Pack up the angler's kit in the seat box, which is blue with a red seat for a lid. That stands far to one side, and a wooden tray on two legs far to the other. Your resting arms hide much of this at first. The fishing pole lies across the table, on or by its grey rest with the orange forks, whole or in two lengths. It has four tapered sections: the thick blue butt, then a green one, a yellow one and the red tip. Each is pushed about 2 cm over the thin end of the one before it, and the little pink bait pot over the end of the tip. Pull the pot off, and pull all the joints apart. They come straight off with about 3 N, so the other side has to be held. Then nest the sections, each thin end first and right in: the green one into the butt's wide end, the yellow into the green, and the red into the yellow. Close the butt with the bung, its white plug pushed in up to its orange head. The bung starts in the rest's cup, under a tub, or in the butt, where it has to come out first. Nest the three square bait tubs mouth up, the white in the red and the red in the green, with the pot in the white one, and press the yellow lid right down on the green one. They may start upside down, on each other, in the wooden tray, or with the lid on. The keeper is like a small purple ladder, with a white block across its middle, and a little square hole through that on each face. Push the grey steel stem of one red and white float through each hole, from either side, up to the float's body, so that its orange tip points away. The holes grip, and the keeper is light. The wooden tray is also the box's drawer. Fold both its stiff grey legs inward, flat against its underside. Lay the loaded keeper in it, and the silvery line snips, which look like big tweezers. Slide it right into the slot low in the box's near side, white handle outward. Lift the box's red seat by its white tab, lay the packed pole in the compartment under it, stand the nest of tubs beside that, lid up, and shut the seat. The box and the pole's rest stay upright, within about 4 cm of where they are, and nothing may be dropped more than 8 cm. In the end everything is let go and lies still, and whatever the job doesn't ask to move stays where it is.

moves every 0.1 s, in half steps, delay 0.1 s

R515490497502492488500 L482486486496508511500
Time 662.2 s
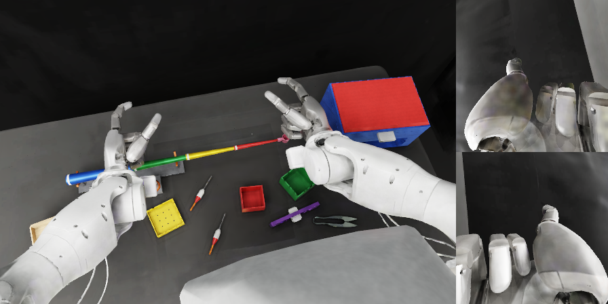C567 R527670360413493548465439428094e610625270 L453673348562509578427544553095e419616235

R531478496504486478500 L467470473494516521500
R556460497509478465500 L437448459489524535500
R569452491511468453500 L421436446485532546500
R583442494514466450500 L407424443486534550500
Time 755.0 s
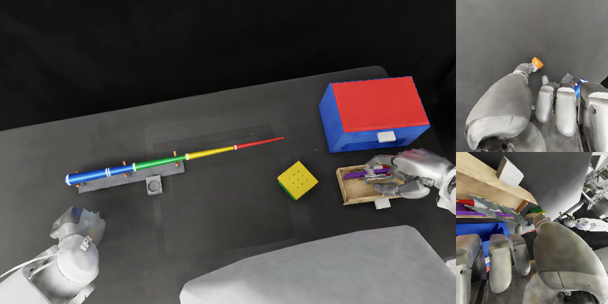C567 R591697317444582493512500401021e638623230 L416704285451587502506500600034e402606206

hold
hold
R510508502503498494490
R520518502504498489490
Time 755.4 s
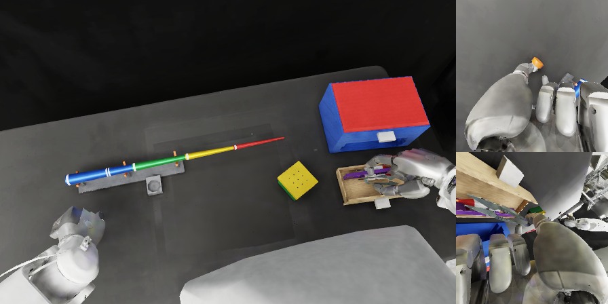C567 R592698317445583493512500401021e638624230 L416704285451587502506500600034e402606206

R512524500502498492490
R502528500
R498524502
R498518500
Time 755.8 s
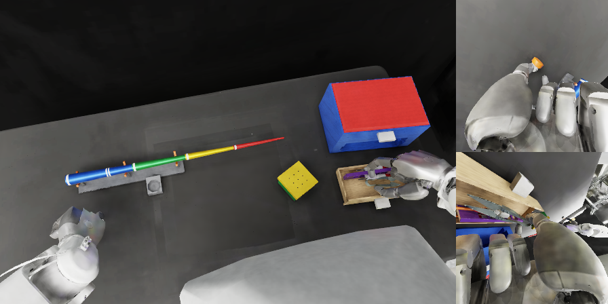C567 R593702317448585494513501401021e637625230 L416704285451587502506500600034e402606206

R498508500500500500514e500496508
R498502500500500500507e503492507
R502498502502500500505
hold
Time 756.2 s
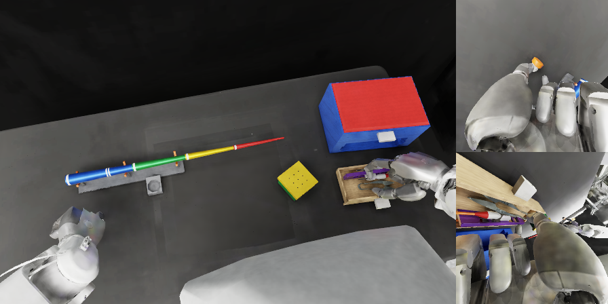C567 R593704317448585494513501401025e636626231 L416704285451587502506500600034e402606206

hold
hold
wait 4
R500482500
R500464500
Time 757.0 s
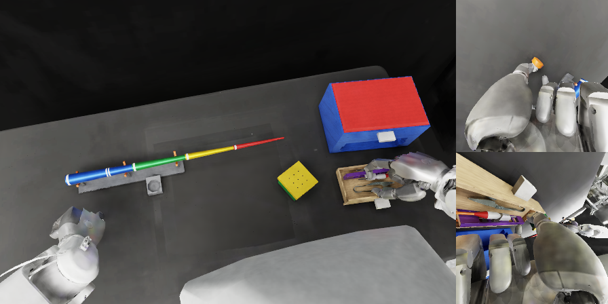C567 R593703317448585494513501401025e637624231 L416704285451587502506500600034e402606206

R502466490502500482500
R502472478503500466500
R504492468505500456500
R503510464506500450500
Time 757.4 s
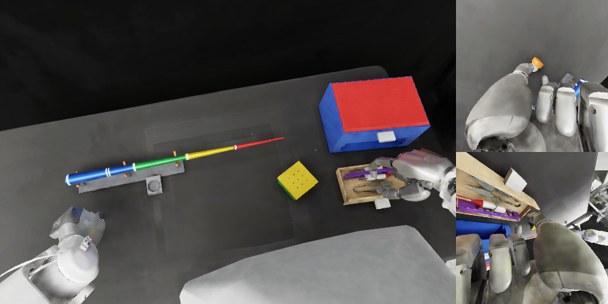C567 R593697314463593496513501401025e642614230 L416704285451587502506500600034e402606206

R503512474505500462500
R502506482503498474500
R500504492500500488500e502488509
hold
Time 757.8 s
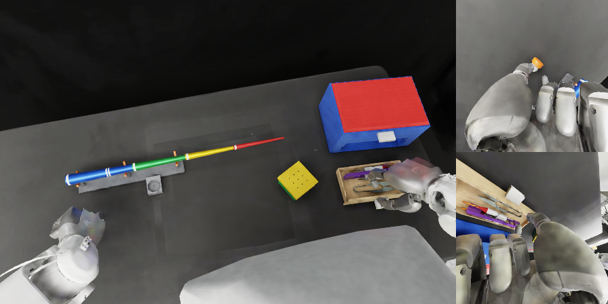C567 R593699309486599498514500401025e644607232 L416704285451587502506500600034e402606206

R501494506
hold
hold
hold
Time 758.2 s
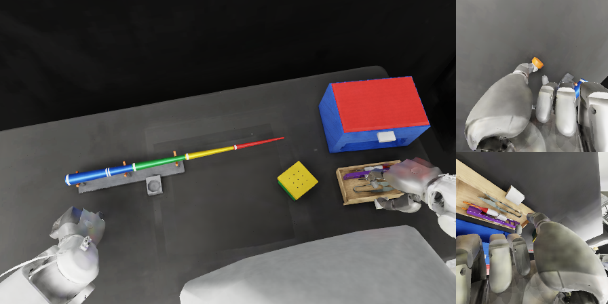C567 R593698309487599499513500401025e644606232 L416704285451587502506500600034e402606206

hold
hold
R500516500
R498530498
R496534497500498500495
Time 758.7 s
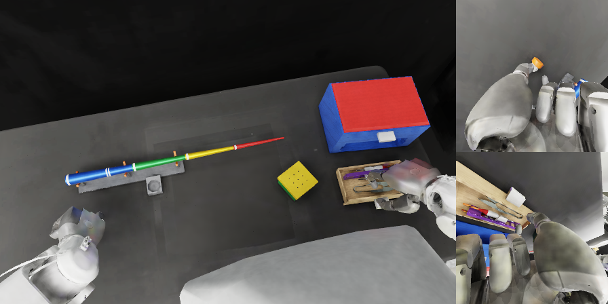C567 R593701309487599499513501401025e643608232 L416704285451587502506500600034e402606206

R496534497500498500495
R496526497
R498518500
R500510502500500500480
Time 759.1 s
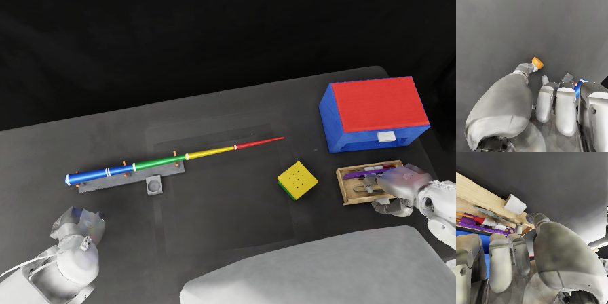C567 R593707309487599499514501401022e642614230 L416704285451587502506500600034e402606206

R500502500500500500480
hold
hold
hold
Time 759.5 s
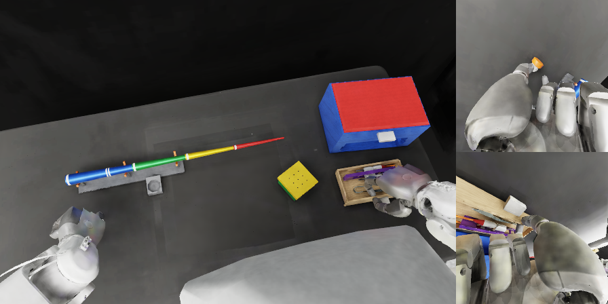C567 R593708309487599499514501401002e641615230 L416704285451587502506500600034e402606206

hold
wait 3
R501488504
R502476509
R514482523500502498500
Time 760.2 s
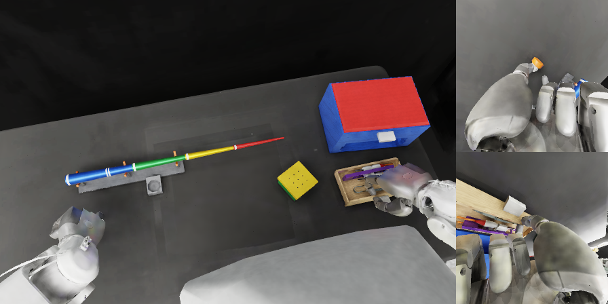C567 R593706309487599499514501401002e641615231 L416704285451587502506500600034e402606206

R521494537500504498500
R517496538
R512496531500504500500
R507496518
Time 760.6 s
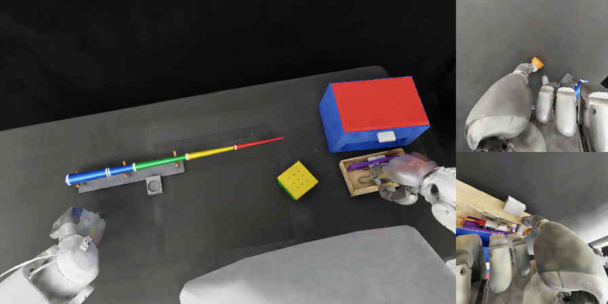C567 R597704317488599499511500401002e641616232 L416704285451587502506500600034e402606206

R501498506
hold
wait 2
R499500506504504501500
R498502512506510501500
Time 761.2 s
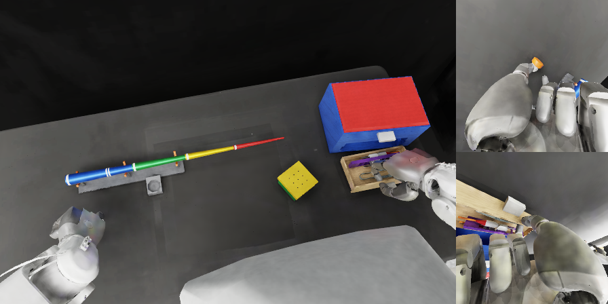C567 R597704318488599500510501400002e640618232 L416704285451587502506500600034e402606206

R495502513506512501500
R493502513506512501500
R496500507504508501500
hold
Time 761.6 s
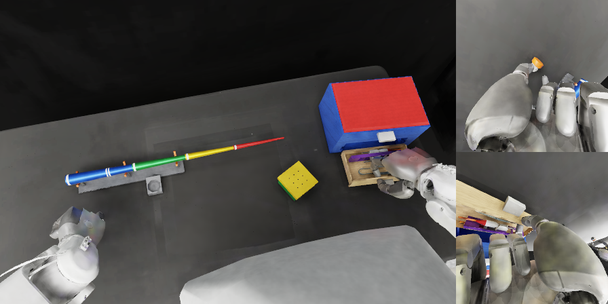C567 R596704320487599505502505400002e639620232 L416704285451587502506500600034e402606206

hold
hold
R498500508
R499500516502502500500
R498500520
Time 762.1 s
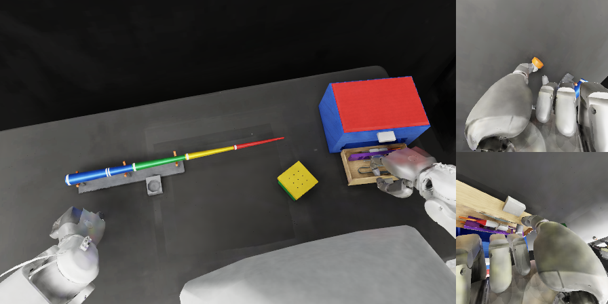C567 R596704321487599506501506400002e639621232 L416704285451587502506500600034e402606206

R498500520
R496500520
R496500520
R498498512
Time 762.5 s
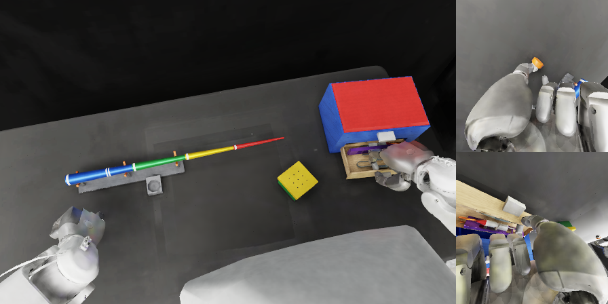C567 R596704326487599506500506400002e637624233 L416704285451587502506500600034e402606206

hold
hold
hold
R498500512500502498500
R495500524
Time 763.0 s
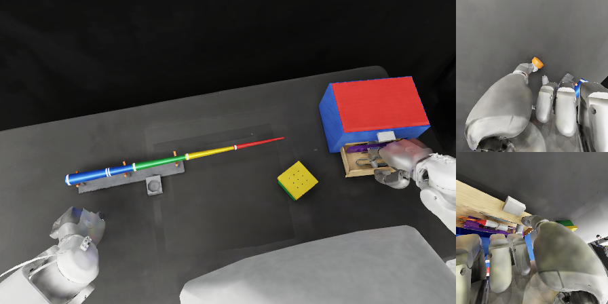C567 R595704327487599506500506400002e636625234 L416704285451587502506500600034e402606206

R495500526506500499500
R495500524512500500500
R497500518514500501500
R499498514516500501500
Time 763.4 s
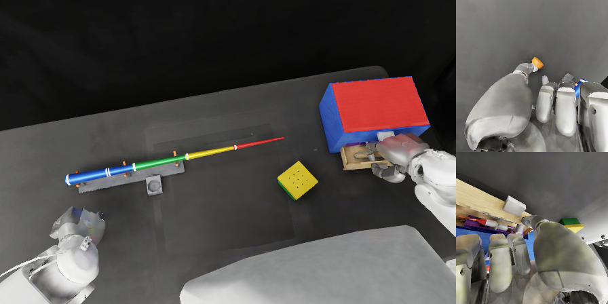C567 R594704332488598513500513401002e634628235 L416704285451587502506500600034e402606206

R500498508510502502514
R501498504504502501514
R500498502500500500509
hold
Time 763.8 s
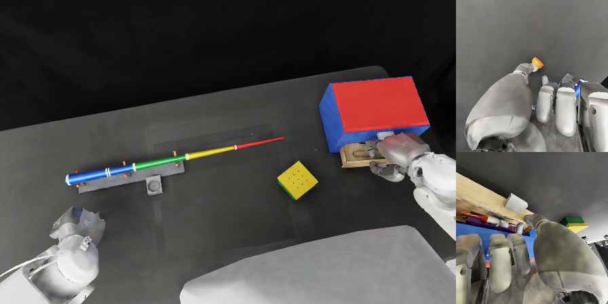C567 R595704333487598517499517402011e634628234 L416704285451587502506500600034e402606206

hold
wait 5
R501484494
R500466488
R507476465
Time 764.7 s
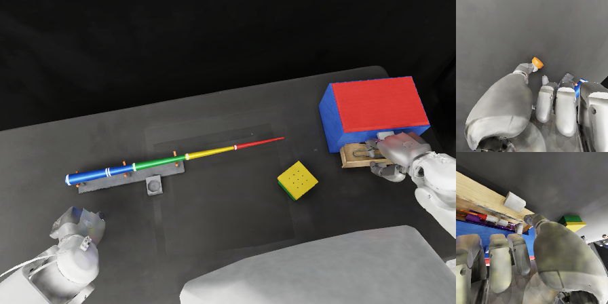C567 R594700332487598517499517401012e636625233 L416704285451587502506500600034e402606206

R509492445
R537508458517492507496
R563516480534484515500
R572522486538480516500
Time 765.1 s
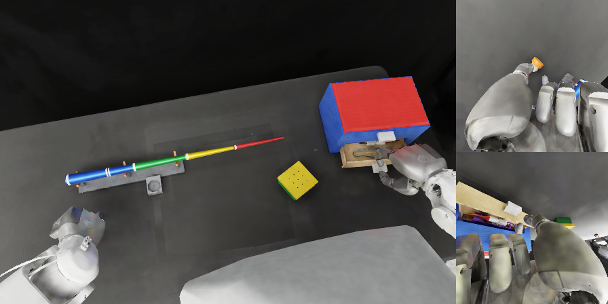C567 R599700325482595526502527404010e640619230 L416704285451587502506500600034e402606206

R569524491537480518500e488530489
R539536499520490510493e478546500
R510544510507498504493
R497534516
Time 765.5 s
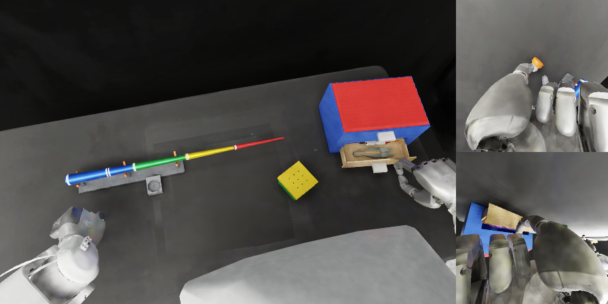C567 R611707323470586541509546412000e638624228 L416704285451587502506500600034e402606206

R494522519
R495508524
R495496527
R496494530
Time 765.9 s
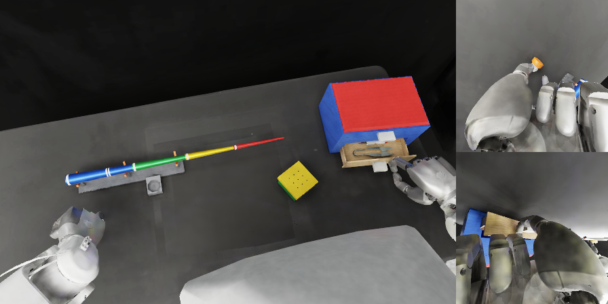C567 R610711328469585542509546412000e633631230 L416704285451587502506500600034e402606206

R496498532
R496500520
R499498506
hold
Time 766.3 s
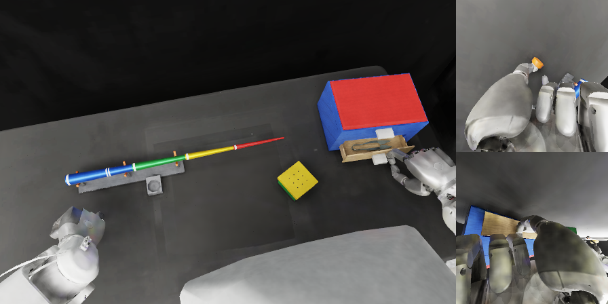C567 R610711332469585542509547412000e631633233 L416704285451587502506500600034e402606206

hold
R496500507
R493500515
R492500521
R493500523
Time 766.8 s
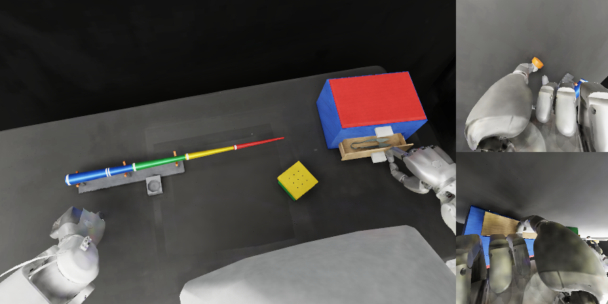C567 R609711335469585542509547412000e630634234 L416704285451587502506500600034e402606206

R497498514
R499498504
hold
hold
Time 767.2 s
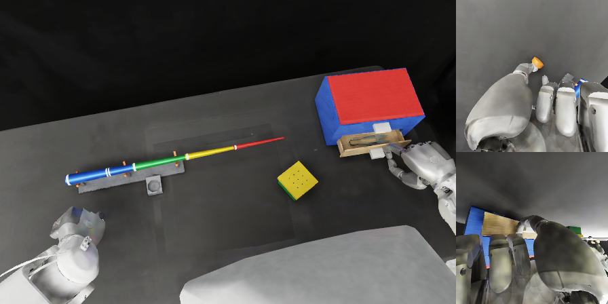C567 R609711336469585542509547412000e629634235 L416704285451587502506500600034e402606206

R498496502
R497492504
R497494506
R498494510
R498496508
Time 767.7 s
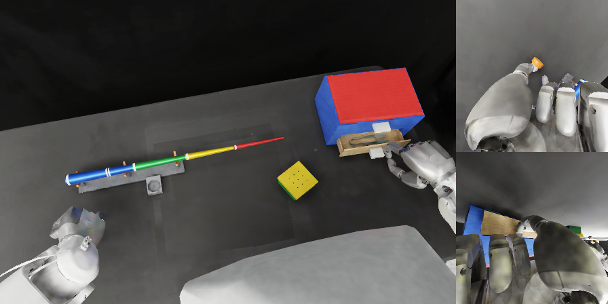C567 R608710337469586542509546412000e629634235 L416704285451587502506500600034e402606206

R499498504
hold
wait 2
R503482496
R506464491
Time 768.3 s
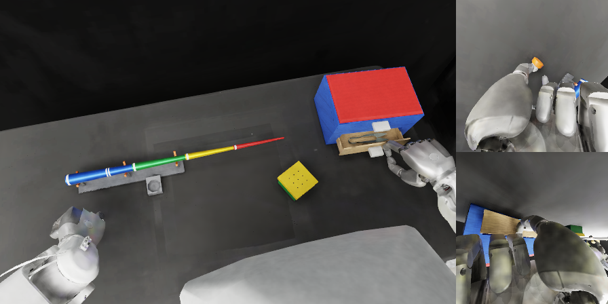C567 R608708338469585542509547412000e630633235 L416704285451587502506500600034e402606206

R495454493500500498514
R478446496498498498507
R451468499499496496507
R431490501499496494506
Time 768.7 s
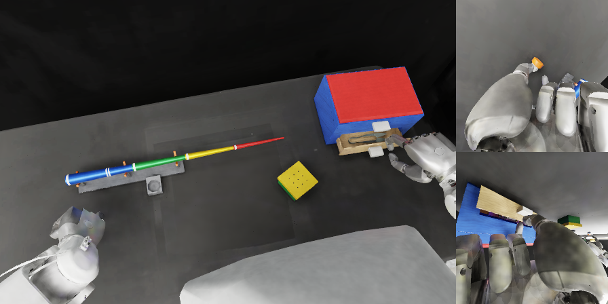C567 R604699337470585542510547412007e635627233 L416704285451587502506500600034e402606206

R430498505499496496508e495500515
R439498508501496496507e494502519
R461500523
R476508528
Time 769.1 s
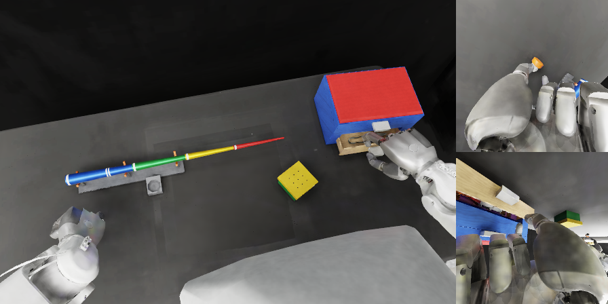C567 R590698339471586541515547413015e633628236 L416704285451587502506500600034e402606206

R489518516
R495526503
R498528500e493504515
R498526500e495500517
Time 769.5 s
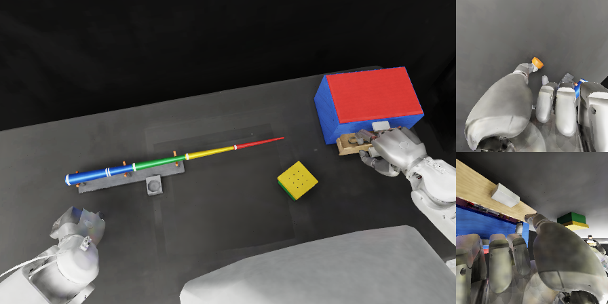C567 R588703341471586541515546413015e630632238 L416704285451587502506500600034e402606206

R503510505
hold
hold
hold
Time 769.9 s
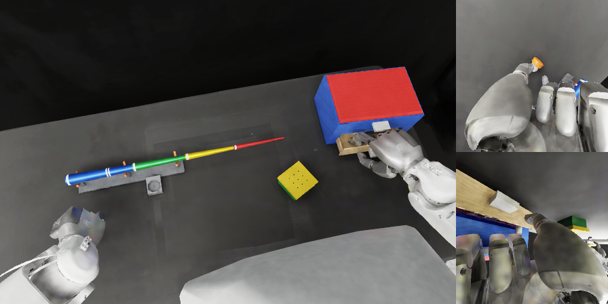C567 R588705341471586541515547413015e630632240 L416704285451587502506500600034e402606206

hold
R501500494500500500490
R502500488500500500490
R505500485
R505500483
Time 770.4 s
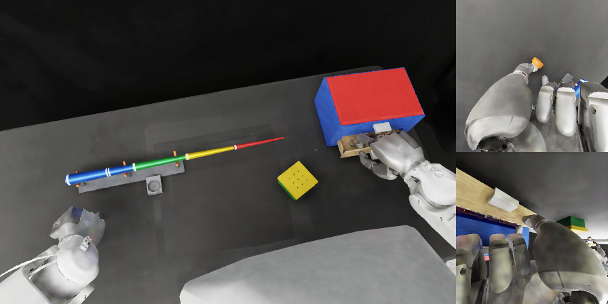C567 R589705340471586541515547413006e630631239 L416704285451587502506500600034e402606206

R505500483
R505500483e514480501
R505500483e514478501
R507498485
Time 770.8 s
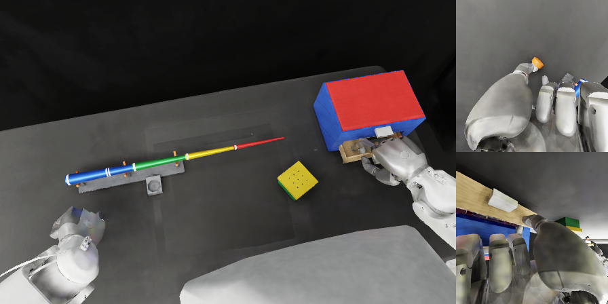C567 R590705336471586541515547413005e633628238 L416704285451587502506500600034e402606206

R502500490
hold
hold
hold
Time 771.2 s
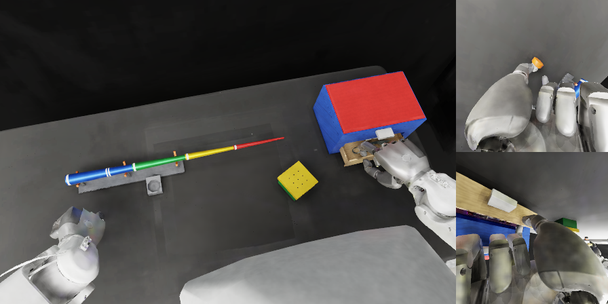C567 R590705335471586541515547413005e634627238 L416704285451587502506500600034e402606206

R497498504
R492496509
R491496513
R495496515
R498496510
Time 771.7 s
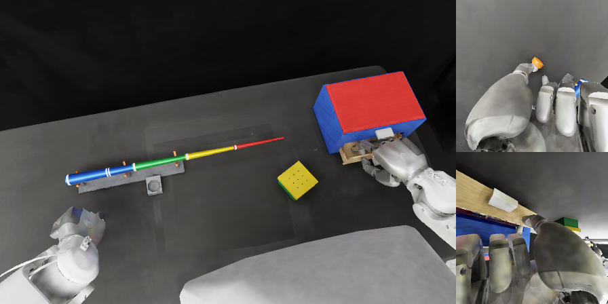C567 R589705336471587541515546412005e633627238 L416704285451587502506500600034e402606206

R499496504
R499496504
R499496504
R500496502
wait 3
R500492500500500500509
R501484496500500500509
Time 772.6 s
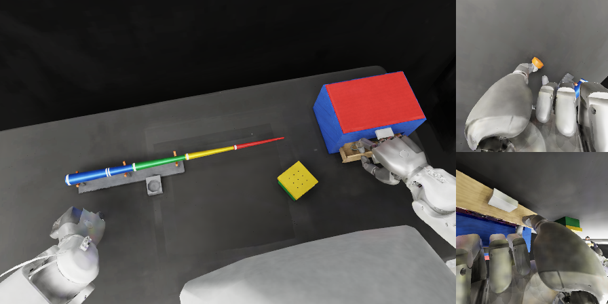C567 R589703337471586541515547413007e634626238 L416704285451587502506500600034e402606206

R511476484
R524476472
R544490454500498498500
R562504435500494498500
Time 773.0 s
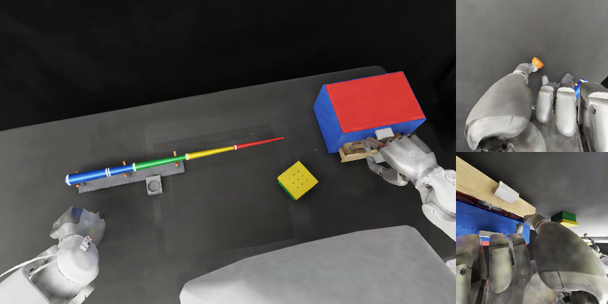C567 R593698332470585543515549414009e637621236 L416704285451587502506500600034e402606206

R564534443498496498495
R556556462498498498495
R534566480498498500496
R519572496
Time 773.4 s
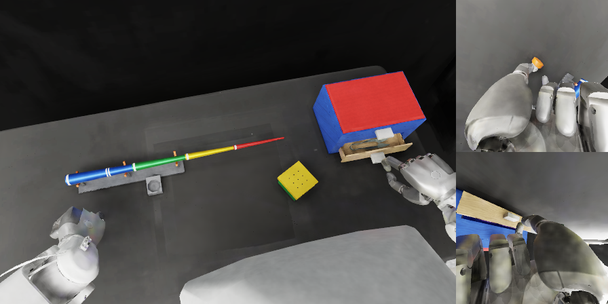C567 R605707324470585542518549414000e638620234 L416704285451587502506500600034e402606206

R503548507
R493526513
R495512517
R495506517
